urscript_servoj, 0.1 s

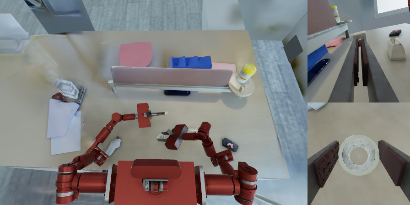R joints 125 -87 -114 -111 52 103 -1, 273 -37 94, 15 67 -73, 83 -49 -28, 49. L joints -106 -91 126 -85 -89 47 89, 424 -44 125, 13 -99 -1, -97 -13 -20, 3. Camera 16 3 1213, 41 1 -91, 2 -100 -1
servoj([2.1850, -1.5138, -1.9813, -1.9397, 0.9052, 1.7959, -0.0173]) # right
rq_move(123) # right
servoj([-1.8494, -1.5958, 2.2050, -1.4905, -1.5531, 0.8122, 1.5482]) # left
rq_move(247) # left

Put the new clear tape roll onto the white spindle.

servoj([2.0920, -1.4616, -1.8058, -1.8628, 1.0259, 1.7099, 0.0108]) # right
rq_move(142) # right
servoj([-1.8367, -1.5890, 2.2181, -1.5234, -1.5271, 0.7840, 1.5179]) # left
rq_move(255) # left
